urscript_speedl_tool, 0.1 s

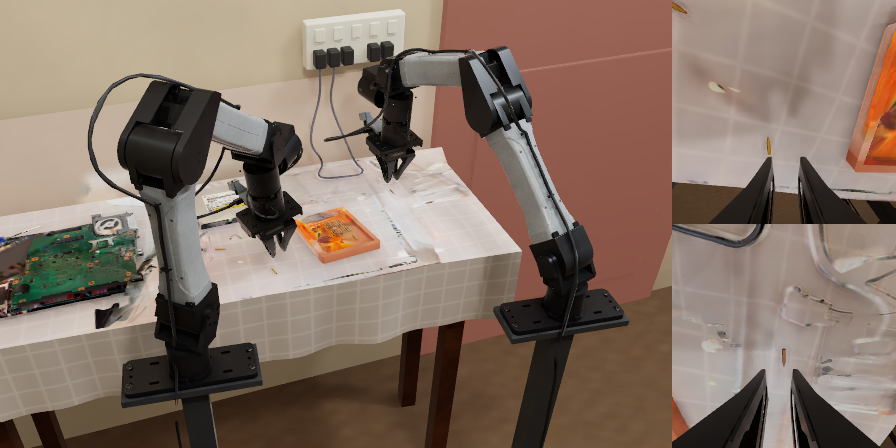R 117 773 1259, -3 100 5, 89 1 46, 21. L -110 771 1003, 8 99 12, 83 -13 54, 21. Camera 819, 0 58 81, 100 0 0

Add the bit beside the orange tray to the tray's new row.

speedl(in_tool([0.000, 0.000, 0.000, 0.00, 0.00, 0.00]), a=5) # right
rq_move(200) # right
speedl(in_tool([0.006, 0.003, 0.000, -0.03, 0.07, 0.02]), a=5) # left
rq_move(200) # left
